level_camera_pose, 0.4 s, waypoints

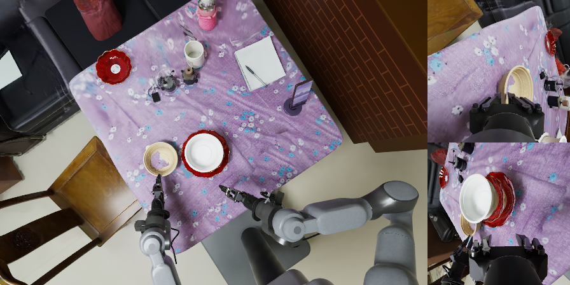R 46 1011 -92, -60 75 29, 70 66 -26, 59. L -233 1098 -53, -12 66 74, 5 -74 67, 16. Camera 1148, 0 100 9, 100 0 0
R512753227440575529570566474059 L442774237488566574505426567016

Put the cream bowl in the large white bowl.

R512753227440575529570566474060 L442774237488566574506426567000
